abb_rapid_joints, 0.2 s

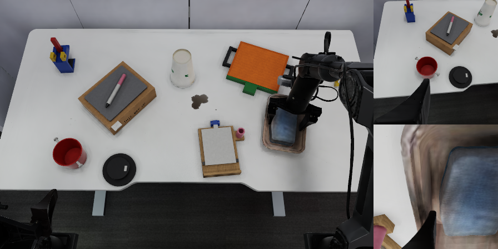R joints 1 141 -85 4 54 10, 359 -291 45, -27 6 -96, -23 -97 1, 86. L joints 1 -3 -28 -4 72 3, 90 288 355, 76 -8 -64, -8 -100 3, 100. Camera 10 -2 857, 39 2 -92, 1 -100 -1
T_ROB_R: MoveAbsJ [0.8,141.4,-85.4,4.3,53.5,10.3], vmax, fine, tool0;
T_ROB_R: g_MoveTo 86.1;
T_ROB_L: MoveAbsJ [0.8,-3.0,-28.0,-3.5,72.2,2.6], vmax, fine, tool0;
T_ROB_L: g_MoveTo 99.8;

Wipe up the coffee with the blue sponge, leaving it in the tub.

T_ROB_R: MoveAbsJ [1.0,142.9,-85.2,5.0,51.4,9.9], vmax, fine, tool0;
T_ROB_R: g_MoveTo 80.2;
